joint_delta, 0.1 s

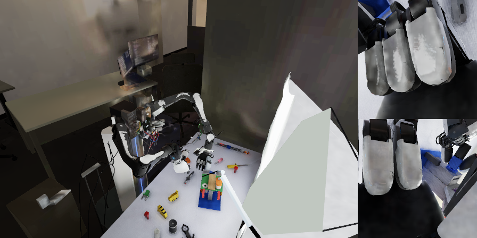R joints -21 -94 47 142 64 -75, 269 138 100, 25 94 -23, -26 29 92, 88, tips 29 131 76, 32 16 84, 22 77 10, 38 76 -3, 52 74 -17. L joints 49 -61 76 114 -37 146, 417 115 83, 75 -64 -12, -29 -16 -94, 18, tips 33 -90 73, 34 -46 75, 21 -71 12, 36 -70 -1, 51 -70 -13. Camera 782 -809 1092, -45 72 -53, 85 53 0

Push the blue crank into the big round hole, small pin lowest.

R500500500500500500505t500500500i500500500 L485490501525502474482t500500500i500500500
